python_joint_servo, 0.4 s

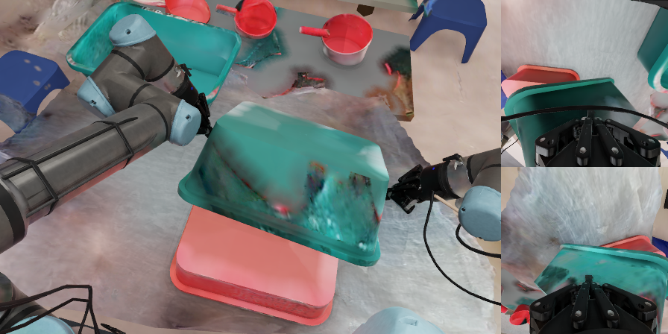R joints 62 -94 114 -104 -61 -101, 492 -272 227, 16 47 -87, -95 31 0, 0. L joints 74 -83 107 -126 -117 64, 536 168 229, 6 -49 -87, 99 12 0, 0. Camera -6 1 956, 55 6 -84, 24 -97 9
right.servo_j([1.091, -1.646, 1.984, -1.823, -1.062, -1.755])
right.gripper.move(0.000)
left.servo_j([1.288, -1.455, 1.872, -2.200, -2.040, 1.121])
left.gripper.move(0.000)

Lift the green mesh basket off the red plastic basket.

right.servo_j([1.105, -1.615, 1.935, -1.807, -1.054, -1.742])
left.servo_j([1.292, -1.429, 1.816, -2.170, -2.049, 1.128])
